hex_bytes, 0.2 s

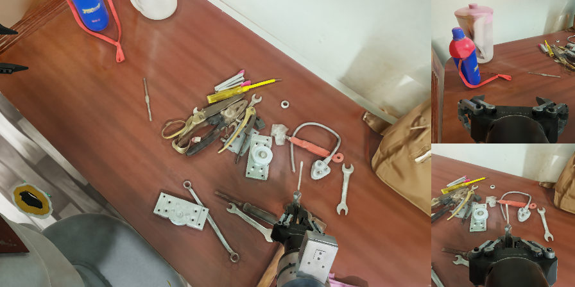R 164 666 141, 18 72 67, 97 0 -26, 16. L -439 608 490, 71 61 35, 41 4 -91, 103. Camera 751, 0 92 39, 100 0 0

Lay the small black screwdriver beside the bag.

79FAAA7CD7087E6917FFF800800800800800800000
